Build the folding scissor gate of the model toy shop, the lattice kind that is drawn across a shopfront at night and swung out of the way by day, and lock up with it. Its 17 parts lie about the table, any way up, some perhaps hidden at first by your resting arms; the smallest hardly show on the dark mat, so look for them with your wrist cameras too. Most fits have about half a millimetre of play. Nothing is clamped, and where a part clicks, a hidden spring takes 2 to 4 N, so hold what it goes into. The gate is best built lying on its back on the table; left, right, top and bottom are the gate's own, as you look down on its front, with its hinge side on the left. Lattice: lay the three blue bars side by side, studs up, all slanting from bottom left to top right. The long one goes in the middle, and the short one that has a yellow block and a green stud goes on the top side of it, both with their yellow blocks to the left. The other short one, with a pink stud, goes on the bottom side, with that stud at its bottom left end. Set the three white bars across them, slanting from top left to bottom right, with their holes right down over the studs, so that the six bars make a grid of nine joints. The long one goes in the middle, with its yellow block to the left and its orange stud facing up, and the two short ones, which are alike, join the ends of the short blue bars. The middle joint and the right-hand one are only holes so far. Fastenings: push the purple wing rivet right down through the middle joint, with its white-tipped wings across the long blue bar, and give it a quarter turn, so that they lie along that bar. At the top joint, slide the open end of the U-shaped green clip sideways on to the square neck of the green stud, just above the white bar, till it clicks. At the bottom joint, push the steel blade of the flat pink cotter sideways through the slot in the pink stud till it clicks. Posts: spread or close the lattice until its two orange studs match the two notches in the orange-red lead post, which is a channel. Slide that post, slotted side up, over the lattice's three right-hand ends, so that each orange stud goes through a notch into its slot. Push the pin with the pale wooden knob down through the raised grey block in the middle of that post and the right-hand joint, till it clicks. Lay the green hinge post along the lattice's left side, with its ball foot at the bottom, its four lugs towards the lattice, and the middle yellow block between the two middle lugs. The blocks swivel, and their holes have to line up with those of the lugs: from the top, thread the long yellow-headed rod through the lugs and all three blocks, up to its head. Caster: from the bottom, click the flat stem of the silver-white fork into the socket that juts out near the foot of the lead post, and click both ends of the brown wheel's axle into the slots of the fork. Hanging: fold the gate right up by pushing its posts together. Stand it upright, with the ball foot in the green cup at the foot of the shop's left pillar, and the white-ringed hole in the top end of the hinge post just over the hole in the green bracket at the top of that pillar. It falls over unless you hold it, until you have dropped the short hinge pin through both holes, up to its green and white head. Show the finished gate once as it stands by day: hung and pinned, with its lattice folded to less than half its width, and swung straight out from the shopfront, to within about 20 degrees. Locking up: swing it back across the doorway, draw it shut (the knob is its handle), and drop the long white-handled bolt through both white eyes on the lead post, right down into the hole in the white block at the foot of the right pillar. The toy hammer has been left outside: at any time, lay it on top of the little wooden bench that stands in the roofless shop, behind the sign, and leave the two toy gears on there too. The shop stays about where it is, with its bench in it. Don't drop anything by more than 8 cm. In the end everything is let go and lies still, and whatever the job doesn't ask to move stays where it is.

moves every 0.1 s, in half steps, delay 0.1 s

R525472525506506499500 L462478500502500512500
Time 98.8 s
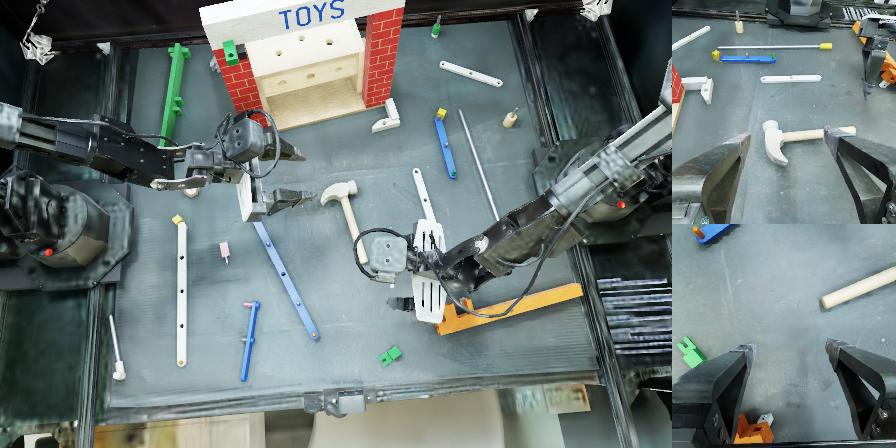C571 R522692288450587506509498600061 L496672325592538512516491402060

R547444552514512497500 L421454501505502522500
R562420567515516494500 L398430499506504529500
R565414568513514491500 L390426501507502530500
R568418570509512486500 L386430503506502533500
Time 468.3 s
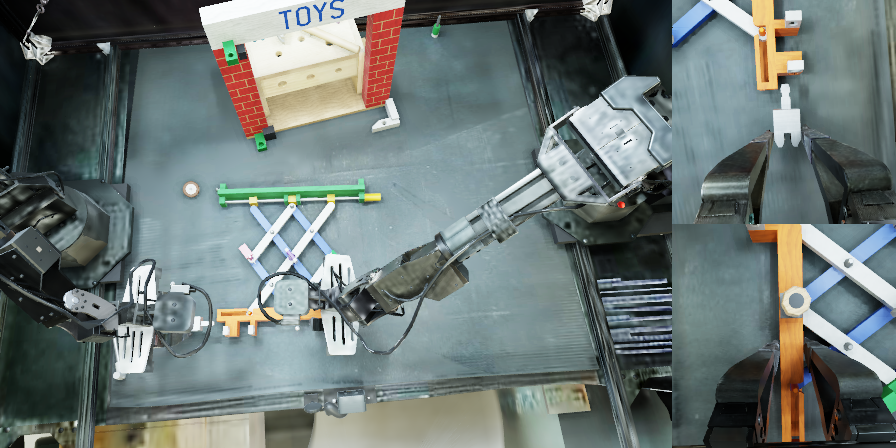C571 R490701276451587501497497600020 L444696267544590499504497400022

L507516487
L505514493
R500500500500500500490 L504514495
R500500500500500500504 L503518496
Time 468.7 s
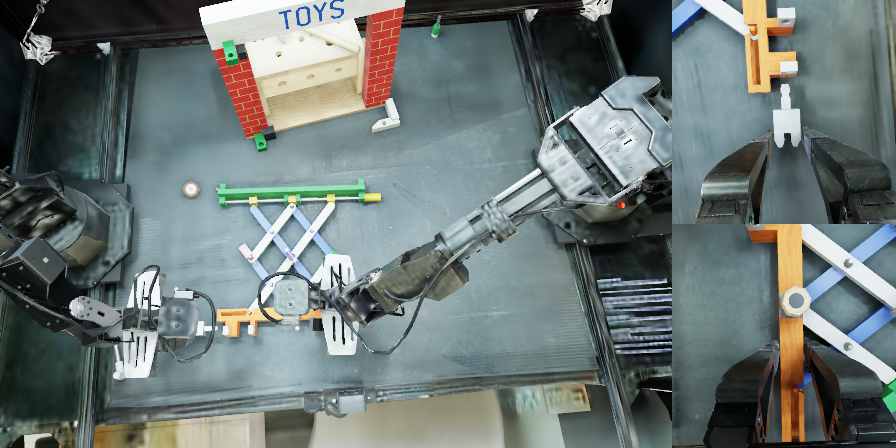C571 R490701276451587501497497600020 L445699266544590498503496400022

L502518499
L500518500
R500500500500500500490 L498516501
L499514503
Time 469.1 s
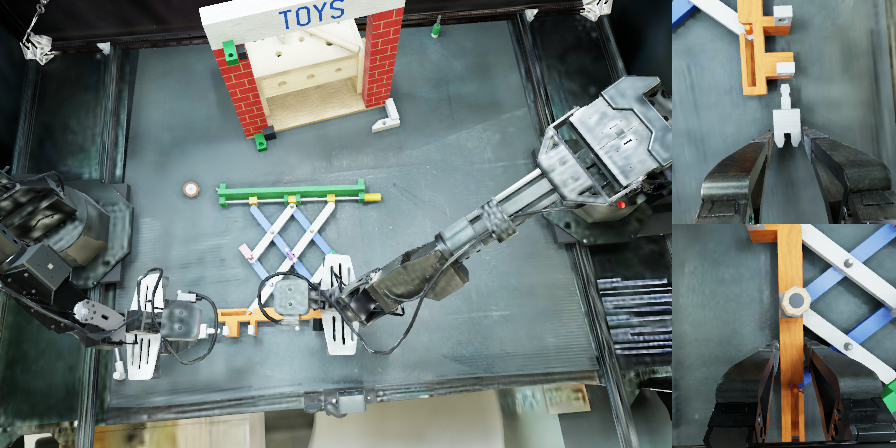C571 R490701276451587501497497600020 L445701265545589498503496400022

R500500500500500500504 L499510503
L499506503
L499506503
L499506503
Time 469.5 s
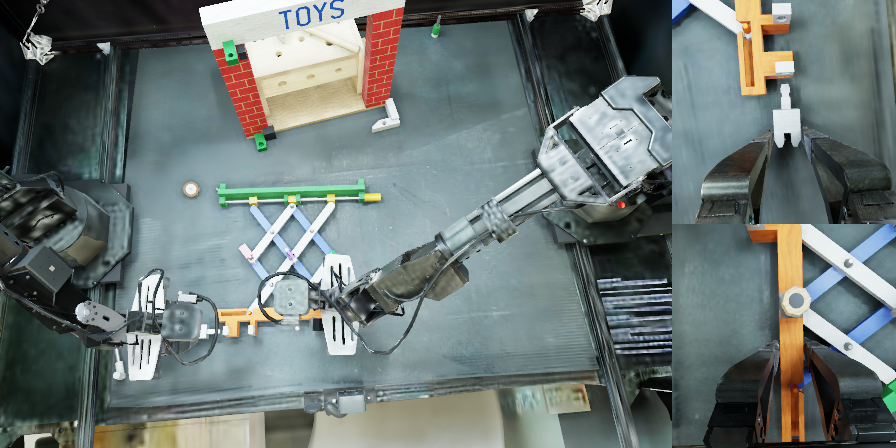C571 R490701276451587501497497600020 L445701265545589498503496400022

L499506503
hold
hold
hold
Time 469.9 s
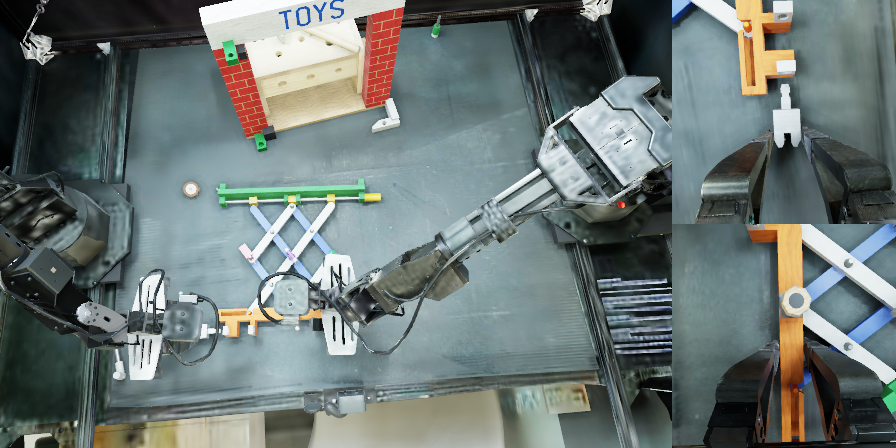C571 R490701276451587501497497600020 L445702265544590499503497400022

hold
R500500500500500500490
R500500500500500500504 L502506499
L506510499
L506512499
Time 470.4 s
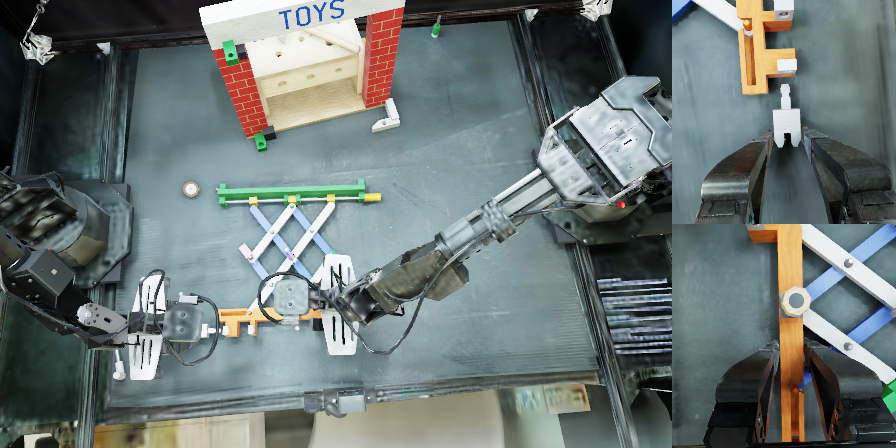C571 R490701276451587501497497600020 L445703265544590499503498400022

R500500500500500500490 L504508500
L504502500
R500500500500500500504 L504500503
hold
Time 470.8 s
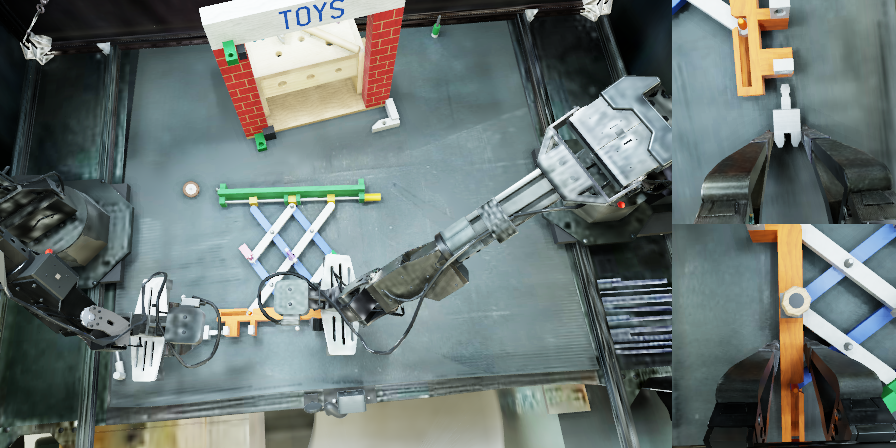C571 R490701276451587501497497600020 L445704265544590499502498400022

hold
hold
hold
hold
hold
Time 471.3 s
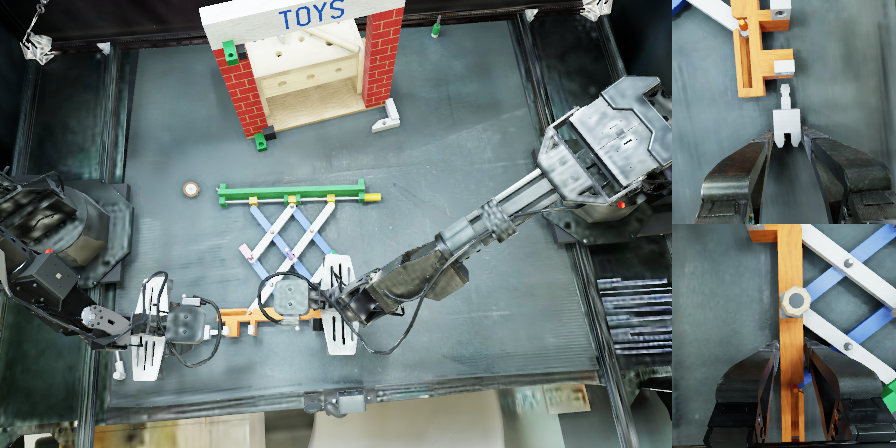C571 R490701276451587501497497600020 L446704265544590499502497400022

R500500500500500500490
R500500500500500500504
hold
hold
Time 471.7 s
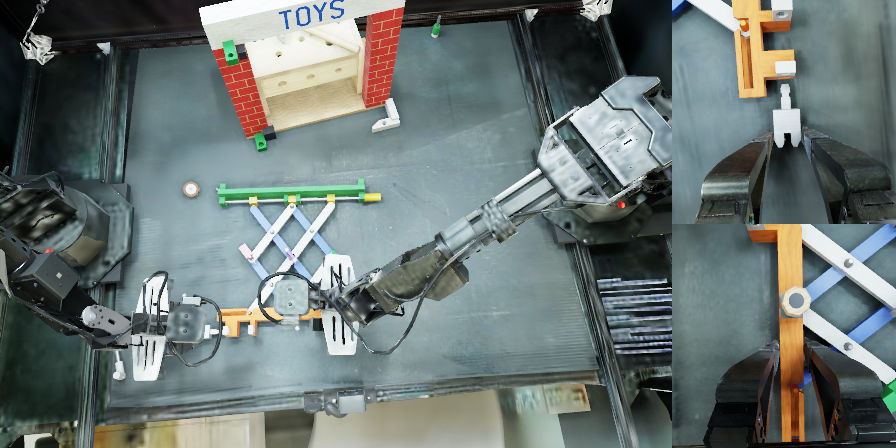C571 R490701276451587501497497600020 L446704265544590499502497400022

R500500500500500500490 L499500498500496500490
L502500495500492500490
R500500500500500500504
L503498492
